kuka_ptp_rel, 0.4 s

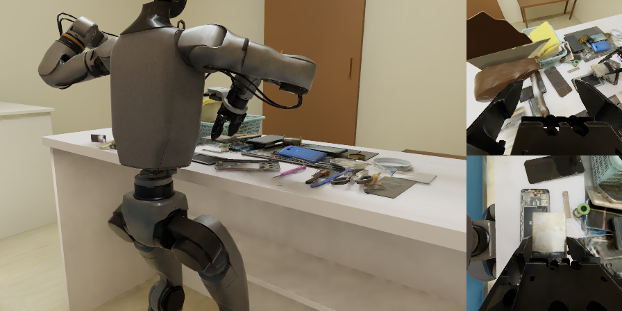R joints -54 -58 50 -45 64 64 12, 183 -25 68, 8 52 -85, 99 -10 3, 55. L joints 40 66 99 -36 -61 84 -61, 163 277 227, 74 -32 -59, -38 -93 2, 82. Camera -566 -657 234, 76 61 -22, 62 -78 0

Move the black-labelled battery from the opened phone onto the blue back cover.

R: PTP_REL {A1 1.17, A2 -6.56, A3 0.48, A4 2.11, A5 -6.56, A6 -6.95, A7 8.25}
R: GRIP(45.0)
